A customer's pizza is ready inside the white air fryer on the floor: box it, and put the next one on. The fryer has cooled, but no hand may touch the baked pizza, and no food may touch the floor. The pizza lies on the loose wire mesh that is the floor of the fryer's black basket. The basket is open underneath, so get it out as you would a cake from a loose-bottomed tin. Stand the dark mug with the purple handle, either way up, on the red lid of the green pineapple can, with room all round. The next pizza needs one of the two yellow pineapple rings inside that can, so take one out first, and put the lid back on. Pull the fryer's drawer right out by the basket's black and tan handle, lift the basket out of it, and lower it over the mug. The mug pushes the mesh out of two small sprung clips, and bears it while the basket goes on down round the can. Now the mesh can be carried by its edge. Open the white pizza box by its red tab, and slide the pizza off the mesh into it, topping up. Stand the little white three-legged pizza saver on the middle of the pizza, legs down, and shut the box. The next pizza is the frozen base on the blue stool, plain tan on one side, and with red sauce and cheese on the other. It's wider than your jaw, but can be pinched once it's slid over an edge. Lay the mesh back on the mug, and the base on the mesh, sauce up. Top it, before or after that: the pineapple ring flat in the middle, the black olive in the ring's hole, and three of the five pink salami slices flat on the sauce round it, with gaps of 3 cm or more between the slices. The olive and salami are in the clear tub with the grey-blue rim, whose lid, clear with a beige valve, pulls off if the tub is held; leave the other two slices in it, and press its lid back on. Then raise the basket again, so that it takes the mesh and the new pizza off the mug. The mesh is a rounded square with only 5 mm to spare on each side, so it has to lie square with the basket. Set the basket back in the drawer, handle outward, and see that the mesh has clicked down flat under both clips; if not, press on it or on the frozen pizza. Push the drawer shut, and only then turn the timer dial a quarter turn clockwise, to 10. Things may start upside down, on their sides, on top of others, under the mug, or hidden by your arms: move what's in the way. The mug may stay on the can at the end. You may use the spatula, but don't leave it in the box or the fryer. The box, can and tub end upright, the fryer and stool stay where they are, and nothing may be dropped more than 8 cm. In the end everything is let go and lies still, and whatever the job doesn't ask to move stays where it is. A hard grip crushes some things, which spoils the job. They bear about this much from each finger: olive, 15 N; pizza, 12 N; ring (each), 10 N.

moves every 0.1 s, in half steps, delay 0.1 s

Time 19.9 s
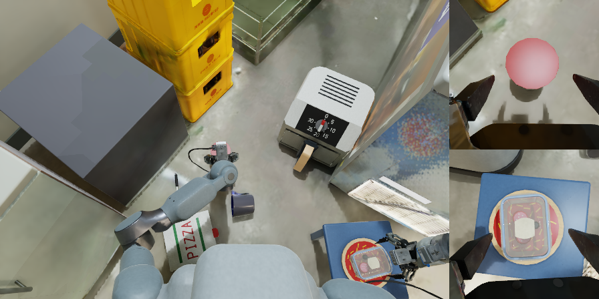C568 R623774265465593494476498597101e632637216 L489825380495581558599499511100e425749277

R512498497
R507498496
R502498501 Le490492507
R501498504 Le491492507
R501498504
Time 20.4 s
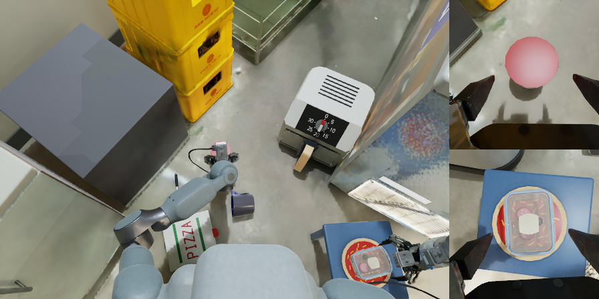C568 R625774264466594494476498597101e632637214 L489825380495581558599498511100e424748278

R501498504
R501498504
hold
hold
hold
hold
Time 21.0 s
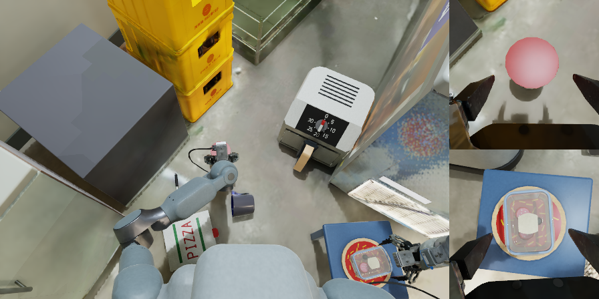C568 R625774264466594494476497597101e632638214 L489825380495581558599499511100e424747278

hold
R494530500 L498522515
R489558499 L498544530
R486544494 L496536522
R490530494 L497530518
R493534496 L501532525
R486536494 L500532521
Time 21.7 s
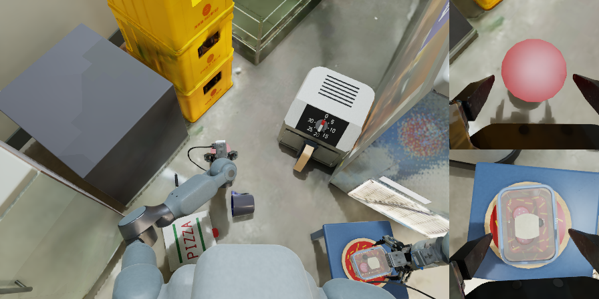C568 R623783265466594495476497597101e635642217 L488832385495581558599498511100e428747281

R488530493 L496526516
R492518494498498501492 L500514508500500500492
R496508495498498501492 L503504503500502500492
R501502496498500499484 L504500501499502498484
R499502496500500500484 L502500501500500500484
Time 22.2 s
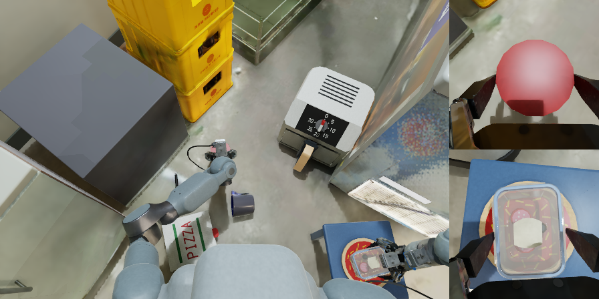C568 R621788264466594494475497597093e637646218 L488837388495581558599498511093e430747282

R498502499500500500484 L502500499500500500484
R498502499500500500492 L502500499500500500492
R498502499500500500492 L502500499500500500492
R498486499500500500492 L502484499500500500492
R498472499 L502470499
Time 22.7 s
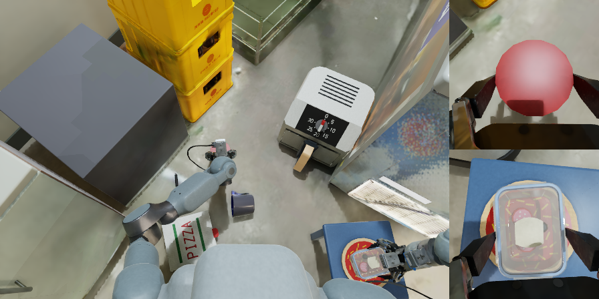C568 R621787264466594494475497597091e636645218 L488836388495581558599499511092e430747283

R500462500 L502460501
R500462500 L501460504
R501476502 L503474503
R501492502 L501488504
hold
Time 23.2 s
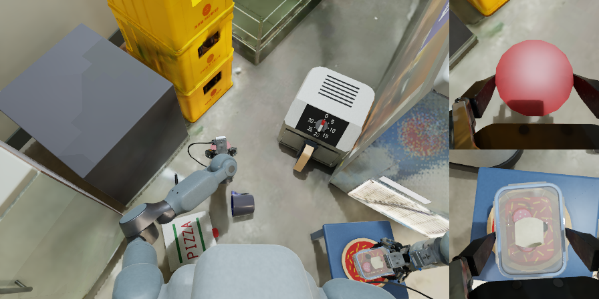C568 R621781264466594494475497597091e634641216 L488829388495581558599498511092e428746282

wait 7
R479496521500508500490 L485498492500496500490
R458494541500516500490 L471498485502492501490
R444494551501518502490 L465500481502490501490
R461498532501512502490 L481500485502494499490
R464498533500512500490 L480498487502494499490
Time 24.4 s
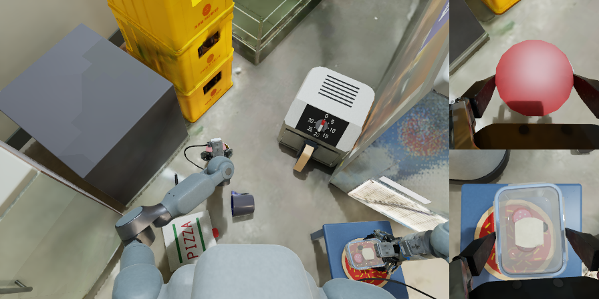C568 R614779271465594498486497599091e635642216 L482829386491581559599499516092e425747280

R456496544499516498490 L472498483502490501490
R442494554501516502490 L465500481502490501490
R460496534501512502490 L482500486502494499490
R462496534500512500490 L478498488502494501490
R456496544500516500490 L472498483502492501490
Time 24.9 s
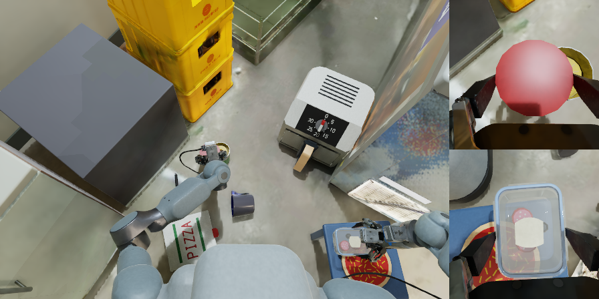C568 R604778281466594502499498600091e636645217 L475828382486579559597500523092e421748276

R442494554501518502490 L465500479502490501490
R462496534500512500490 L478500488502492499490
R462496534502510501490 L480498487502492499490
R457498545500518500490 L470498483502490501490
R444496553501518502490 L465500479502490501490
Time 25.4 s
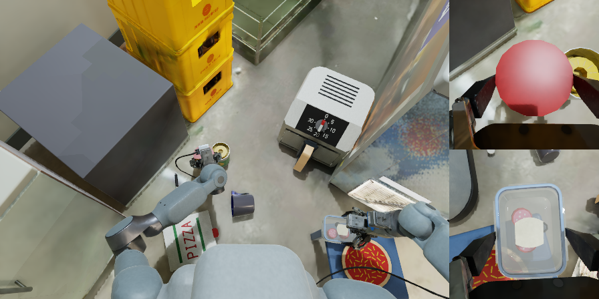C568 R594778292467594507514498599091e639651220 L468827379481578559595500531092e418748272

R462496536502510501490 L480500487
R466504535502512499490 L477498486502494501490
R459512547500520500490 L468496482502490501490
R450510550501520502490 L465500479502490501490
R458518549502522499490 L465498481502490501490e494510471
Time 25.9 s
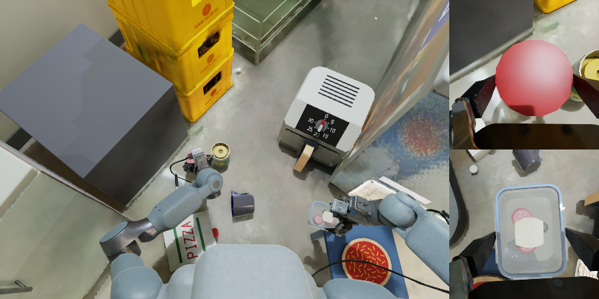C568 R583779303468594512530498596091e642661225 L460827374475577559593501538092e415749268

R458528551502524499490 L462498477502488501490e495512466
R462528542501520502490 L467500478502488501490
R470536540501520502490 L482502488
R477546544500524500490 L497502497
R477548536498522501490
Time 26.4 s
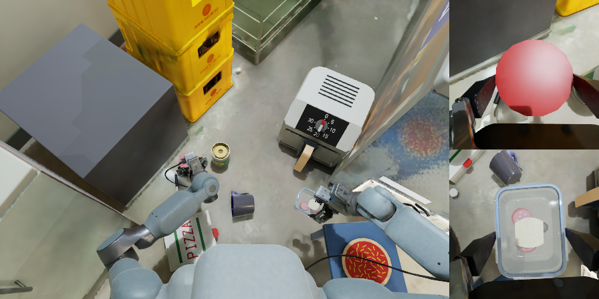C568 R574786315471594520549497587091e644676233 L452826371469575558589502545092e413750263

R481554530498522499490
R486562531498522499490
R485568529498522501490
R494544516500514500490
R496544514498514499490
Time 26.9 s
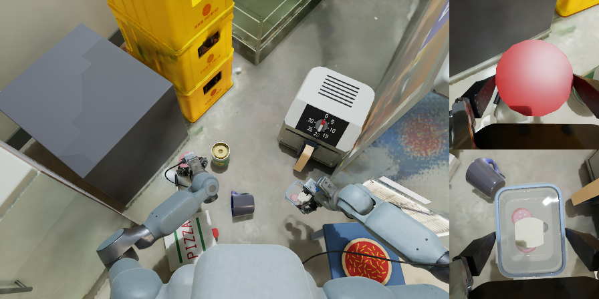C568 R569799324475594525565497576091e642691242 L452826371469575559589501545092e413750263

R493558525499520498490
R488568530500522500490
R495546518498516501490
R495546518498516499490 Le506506490
R494558529499520498490 Le506506490
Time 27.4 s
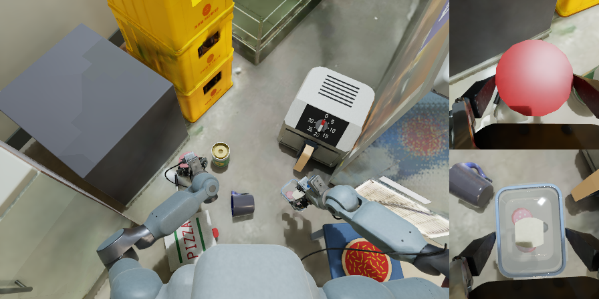C568 R567811330479594528576498565091e639701248 L452826371469575559589501545092e413750263

R487568527500522500490e475546538
R497548518500516500490e486520533
R496544522499514498490
R493554533499520498490
R485566533498524501490
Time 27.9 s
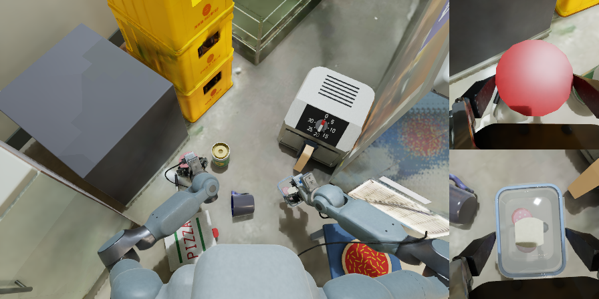C568 R564824337484594531586497551091e634711255 L452826371469575559589501545092e414751262

R497542518499516498490
R495540520499516498490e478518533
R486550533500524500490e467528545
R481552536499522498490
R485548535499522498490 Le506506490
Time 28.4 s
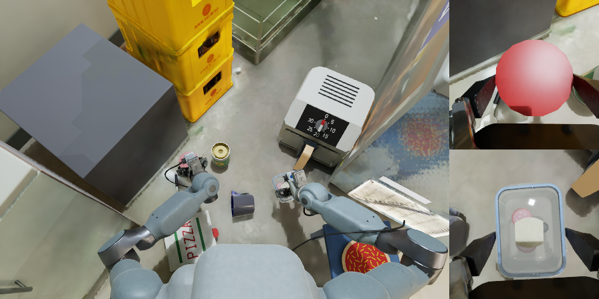C568 R560837344490594533594498534091e626721263 L452826371469575559589501545092e414751262

R485542535499524498490 Le506506490
R485536527499520498490
R489526520500514500490e475512528
R496522514500512500490e481502528
R499520517499510498490
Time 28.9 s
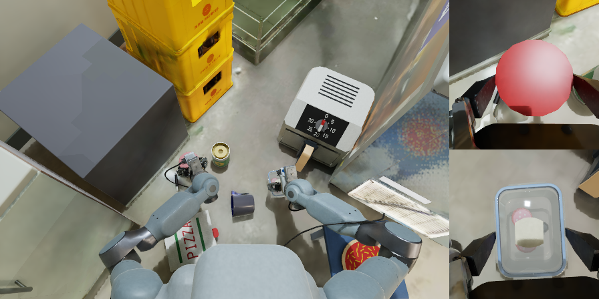C568 R556845351496594534599498517091e616730269 L452827371469575559589501545092e415752261

R493518512499508498490
R496514509499506498490
R498512509500506500490
R499510504
R500512500e496496514
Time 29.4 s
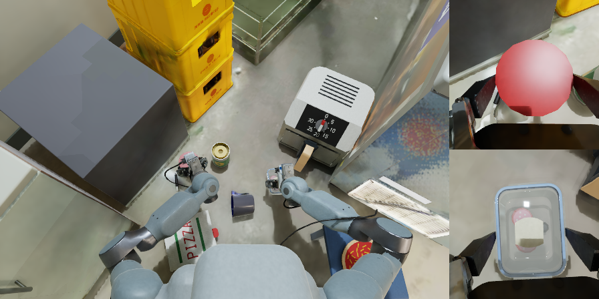C568 R555848354498594535599498511091e612732272 L452826371469575559589501545092e415752261

R499516496e494494514 Le506506490
R500514500 Le507506488
R500508500
hold
R500502500500500500514
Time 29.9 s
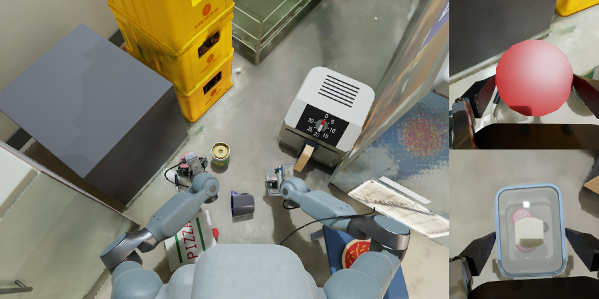C568 R555851354498594534599498511091e612731273 L452827371469575559589501545092e416753260

R500500500500500500511
R500500500499500498509
hold
hold
hold
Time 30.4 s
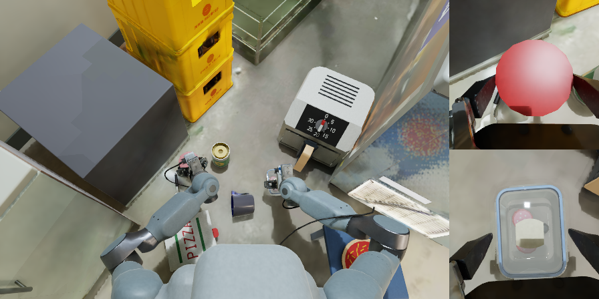C568 R555851354499594535599497510101e612731274 L452826371469575559589501545092e416753260

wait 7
R500470500
R500440500
R490422515505496503492
R477424521507494502492
R463444531511488501484
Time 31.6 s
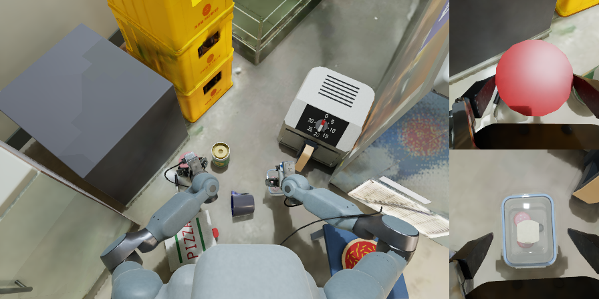C568 R555840355499594535599497512097e615728273 L452826371469575559589501545092e416753260

R450458545517484501484
R455472540515486500484
R453476538513484501484e487490529
R450476545515482500484e485490533
R450476551516482500484
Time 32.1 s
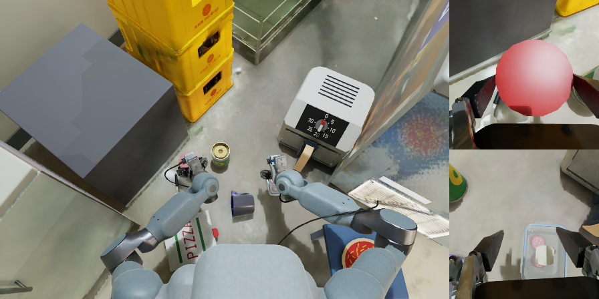C568 R544831365494589546597495524071e613726278 L452826371469575559589501545092e416753260

R471488529511490501484
R468490528506490500484
R456486535508484500484
R440478544511482501484
R442484539504482499485
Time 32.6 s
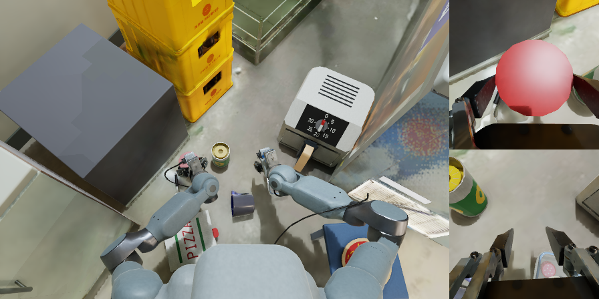C568 R532827374487584553593492537044e608725284 L452826371469575559589501545092e416753260

R439488534500480500490
R439486536500482500495
R442492529495482497500e458478551
R434492525493480498500e452472557
R441490527493482498500
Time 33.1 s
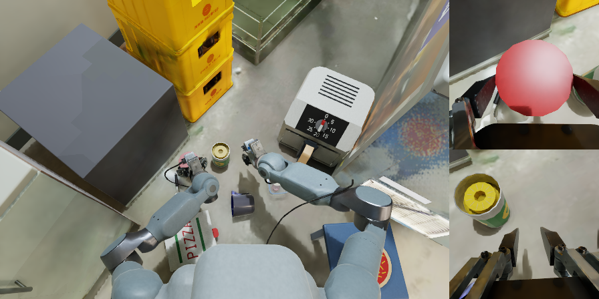C568 R515825381478585547585493553032e599723294 L452826371469575559589501545092e416753260

R468496517496490499500
R473498516496492499500
R472500512493490498500e468472534
R466494514496490499500e467466536
R480494516499492498500
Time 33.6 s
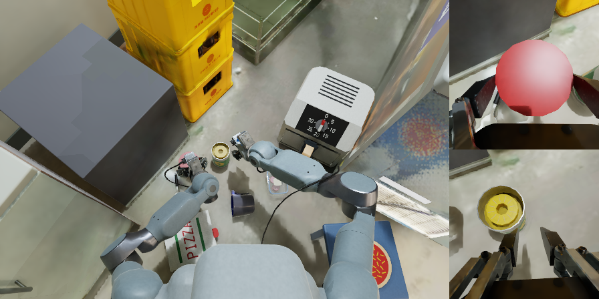C568 R504824384473588539578496562032e589718303 L452826371469575559589501545092e416753260

R486500510498494499500
R485500506
R488496508498496501500e481476520
R487498504e479470522
R491496511499494498500
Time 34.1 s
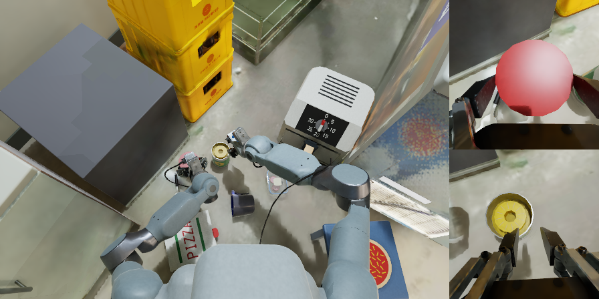C568 R499824386472589536575498566032e584714308 L452826371469575559589501545092e416753260

R488498508499494498500
R493498506
hold
Re497490505
Re497490505
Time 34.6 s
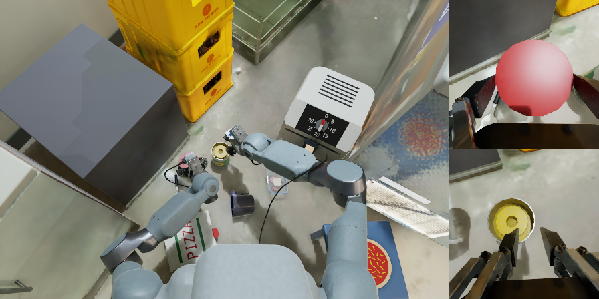C568 R497823387471589535574497568032e581711310 L452826371469575559589501545092e416753260

R501498504
hold
hold
hold
hold
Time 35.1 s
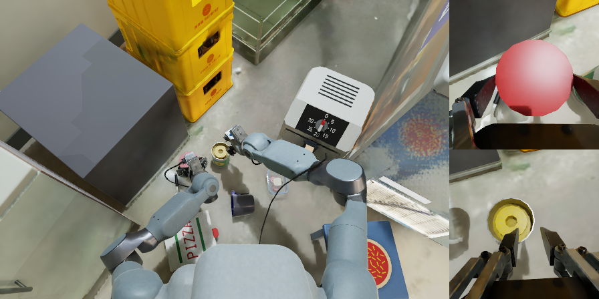C568 R497823387471589535573497568032e580711311 L452826371469575559589501545092e416753260

hold
hold
R486520502
R470540504
R473546499
R486540502
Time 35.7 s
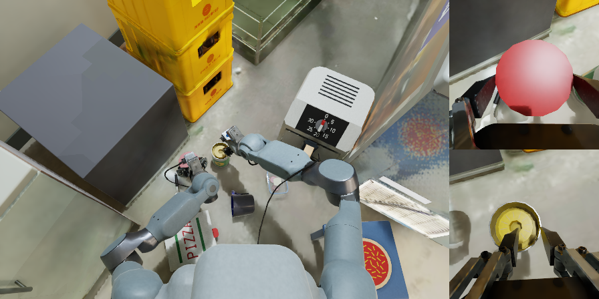C568 R493827388471589535573497568032e575713311 L452826371469575559589501545092e416753260

R498530509
R495524505
R500522506
R497520505
R501514502
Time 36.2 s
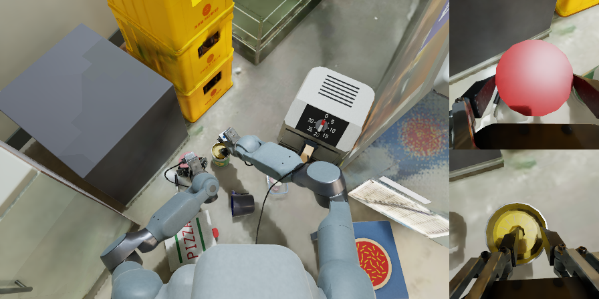C568 R491833389471589535573497568032e569717311 L452826371469575559589501545092e416753260

R502508499
R501504498498500501495
R501504498498500501495
R501504498499500498495
R501504496499500498495
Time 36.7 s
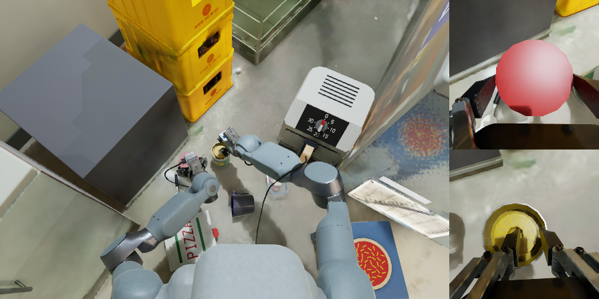C568 R491834390471589535573497568027e567717311 L452826371469575559589501545092e416753260

R501502496500500500495
R501502498500500500495
R502502499500500500495
R501500502500500500495
hold
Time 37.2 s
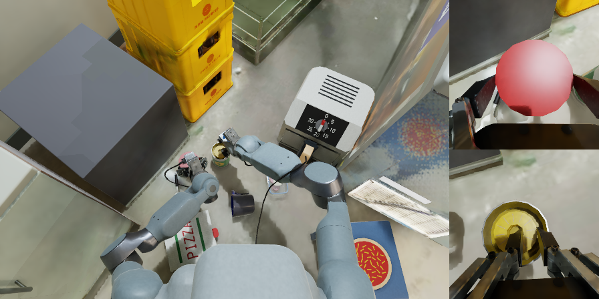C568 R491835389471589535573497568020e568717310 L452826371469575559589501545092e416753260

hold
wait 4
R500488500
R500476500
R499458502
R499446502
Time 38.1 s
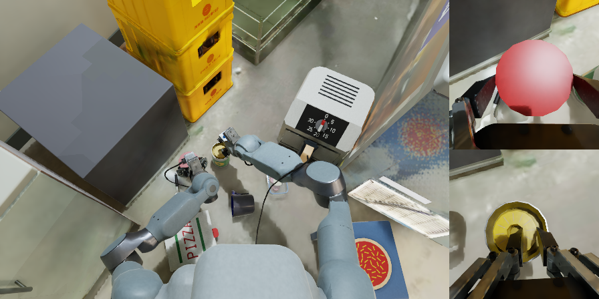C568 R491832389472590534573497568020e569716311 L452826371469575559589501545092e416753260

R497436503e527456515
R496432501e525452516
R497456503
R498486499
hold
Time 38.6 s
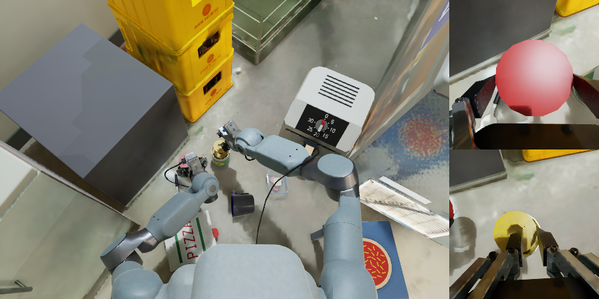C568 R491820390471589535573497568020e575708313 L452826371469575559589501545092e416753260

hold
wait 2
R524490483
R547480466
R553474458
R523480471
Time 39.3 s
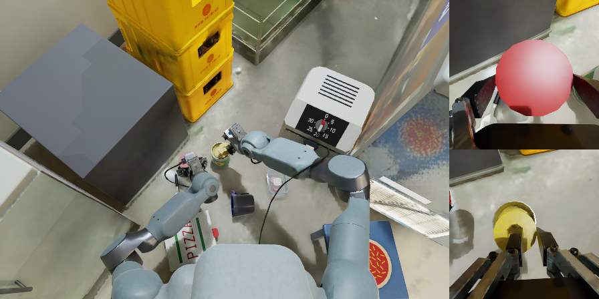C568 R498818385472590535574497567020e583705312 L452826371469575559589501545092e416753260

R520482469e535466498
R537476462e546456495
R557474459
R529484471
R522482469
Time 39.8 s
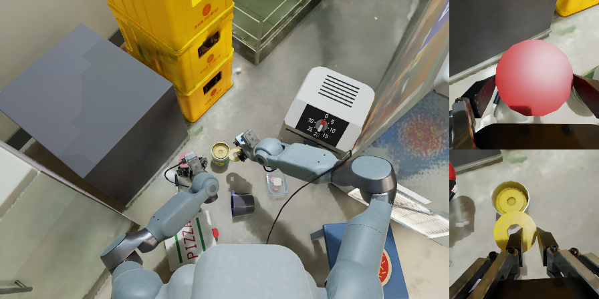C568 R508814377472590534574497567020e596698309 L452826371469575559589501545092e416753260

R538476464e545464483
R555476460500498500500e554458477 Le506506490
R530482473 Le507506490
R527482470
R537476462
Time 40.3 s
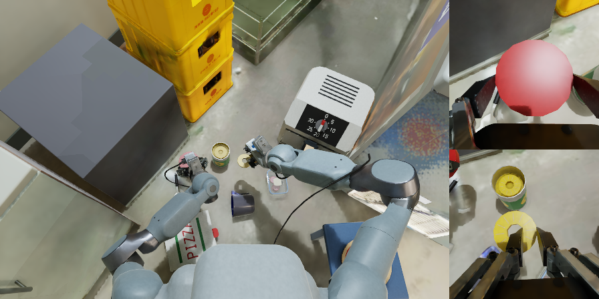C568 R518809368471590534573497568020e606692304 L452827371469575559589501545092e417753259

R553476458
R528482473e527470484
R527482472e526470482 L515500502500506500490
R540476466 L530502504499510498490
R552476456500498500500 L541504505499510498490
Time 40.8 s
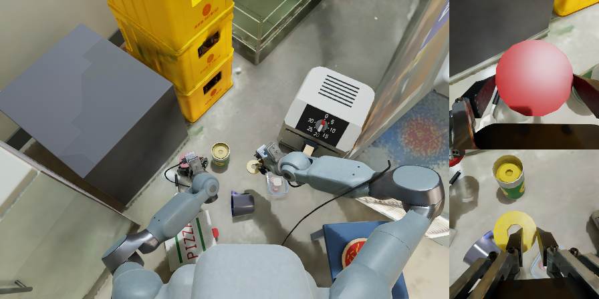C568 R529804360471590534573497568020e615685297 L454827371471575559590501543092e417754259

R527484472 L526502505500506500490e516508498
R527484472 L526504503500508500490e515508496
R540478464 L530506502498508499490
R552476456 L537506504498510499490
R527484472 L526502505499506498490
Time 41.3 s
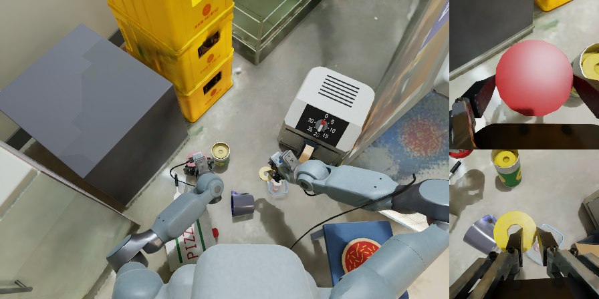C568 R540800351471590534573497569020e626680287 L462827372476576561593500536092e420755259

R529482471 L524504504500506500490
R542476463e531472450 L532504503500510500490
R554476456e536472436 L541504505500512500490
R528484473 L524502504500506500490
R528484473501498502500 L524502504500506500490
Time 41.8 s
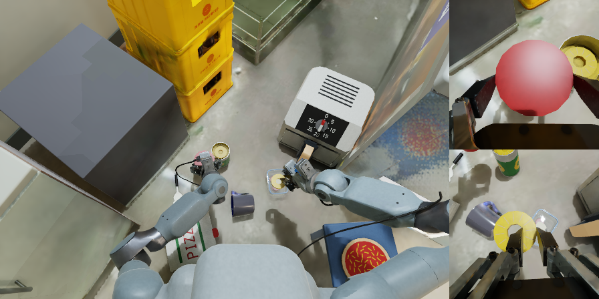C568 R551795342471590534572497569020e634675274 L470828373482576562596500529092e422755261

R540478464 L531504506500510500490
R554478456 L541504505499512498490
R528484473 L524504504498506501490
R528484473 L524504504498506501490
R542478463 L533504505499510498490
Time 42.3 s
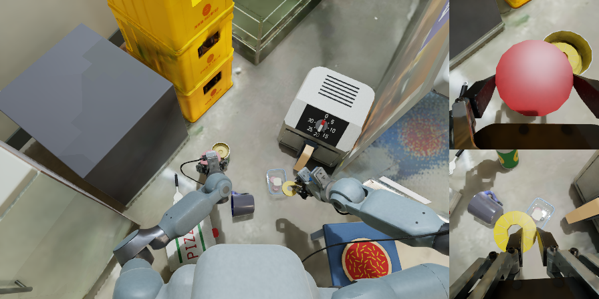C568 R561791334470589534572497570020e640674258 L477829374486577563598499522092e424755263

R552480456 L539504506499512498490
R526486476 L523502502500506500490
R528486473500498500500 L526502503500506500490
R541482461 L533504505500510500490
R550484455 L539504506500512500490
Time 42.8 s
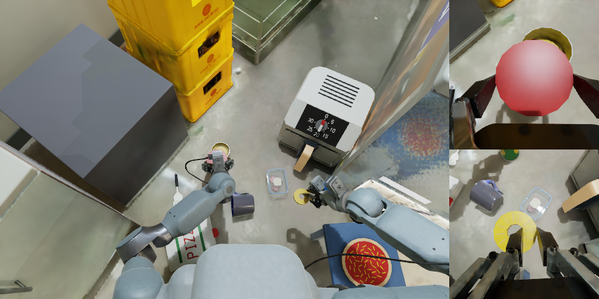C568 R571787325471590533571497571020e643675239 L485830375492577563599498515092e426755265

R526488474 L522502504500506500490
R526488476 L509502502
R539486462 L500500500
R551488452
R547490452 Le493492512
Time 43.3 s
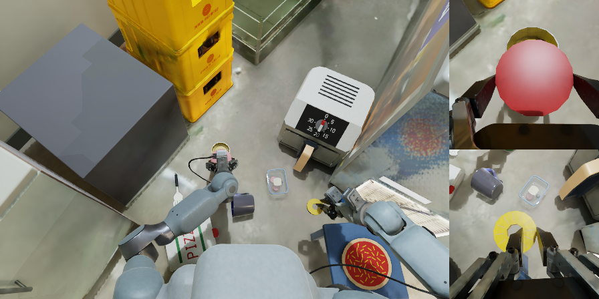C568 R582785314470590533571497571019e642678216 L489830376495577564599498511092e427754267

R546492450501498502500 Le491492513
R545494448e478476436 L499498502
R550498449e478466444
R551502444
R551502444
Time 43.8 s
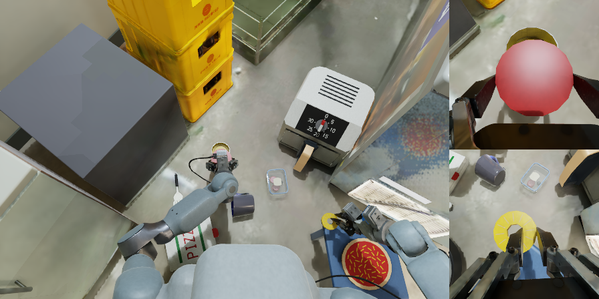C568 R594783301469589533570498572019e636676198 L489830376495577564599498511092e427754268

R531502469
R530504467
R536504452502498499500e481470468
R550508440e476464465 Le493492510
R531506462 Le493492510
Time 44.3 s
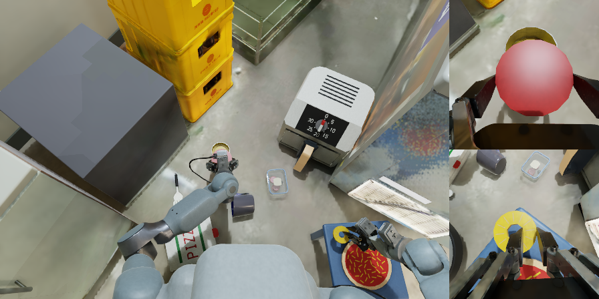C568 R603784289469589534570497572019e630671187 L490830376495577564599498511092e427753268

R531506462498500499500
R536504450
R546508443499500498500
R531506464
R524506468
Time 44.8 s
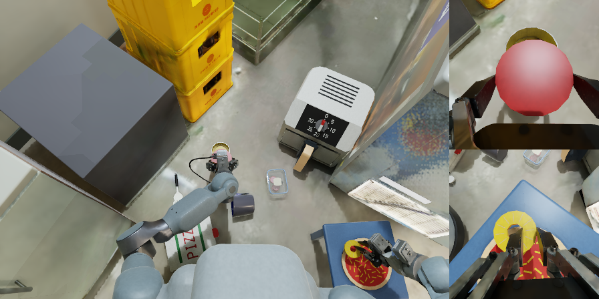C568 R611785278470589533569497572019e625666181 L489830376495577564599498511092e426753269

R522504469
R524506468e495482497
R518504476498498501500e499484502
R517502481 Le494494510
R515502485 Le493492510
